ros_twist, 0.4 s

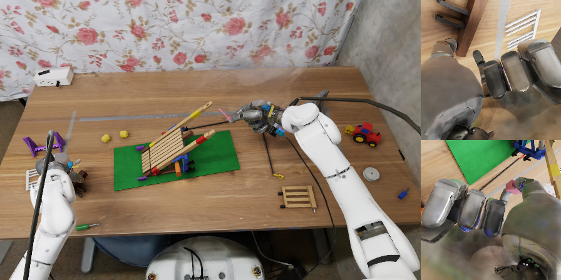R 607 -111 166, 0 85 -53, -71 37 60, 11, tips -39 -155 236, -39 -175 238, -19 -147 138, 2 -149 134, 22 -157 126. L 486 417 51, -6 11 -99, 67 74 4, 31, tips -73 148 226, -72 188 226, -35 155 127, -17 158 124, 2 165 116. Camera 33 -8 896, 56 -3 -83, -6 -100 0

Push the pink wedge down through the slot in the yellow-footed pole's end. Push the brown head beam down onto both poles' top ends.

right_twist: {linear: {x: 0.000, y: 0.000, z: 0.000}, angular: {x: 0.00, y: 0.00, z: 0.00}}
right_gripper: {position: 0.000}
right_thumb: {thumb_x: 0.000, thumb_y: 0.000, thumb_z: 0.000}
right_index: {index_x: 0.000, index_y: 0.000, index_z: 0.000}
right_middle: {middle_x: 0.000, middle_y: 0.000, middle_z: 0.000}
right_ring: {ring_x: 0.000, ring_y: 0.000, ring_z: 0.000}
right_little: {little_x: 0.000, little_y: 0.000, little_z: 0.000}
left_twist: {linear: {x: -0.023, y: -0.007, z: 0.017}, angular: {x: 0.11, y: 0.07, z: -0.80}}
left_gripper: {position: 0.039}
left_thumb: {thumb_x: -0.004, thumb_y: -0.008, thumb_z: 0.002}
left_index: {index_x: -0.004, index_y: 0.009, index_z: 0.002}
left_middle: {middle_x: 0.000, middle_y: 0.000, middle_z: 0.000}
left_ring: {ring_x: 0.000, ring_y: 0.000, ring_z: 0.000}
left_little: {little_x: 0.000, little_y: 0.000, little_z: 0.000}
